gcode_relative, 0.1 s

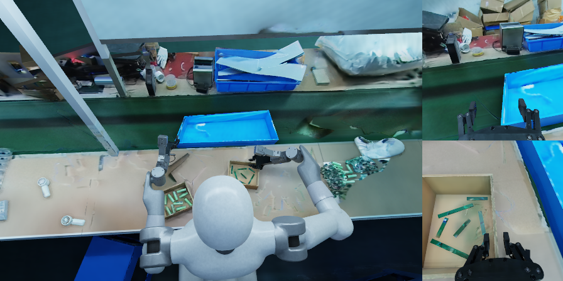R 438 -209 53, 19 70 -69, 98 -16 10, 24. L 568 224 148, 96 -14 -25, -15 -99 -1, 70. Camera -104 49 1332, 48 -3 -88, -6 -100 0

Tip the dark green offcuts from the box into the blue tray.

T1 G91 G1 X0.2 Y-0.2 Z0.4 A0.0 B0.0 C0.0 S0.0
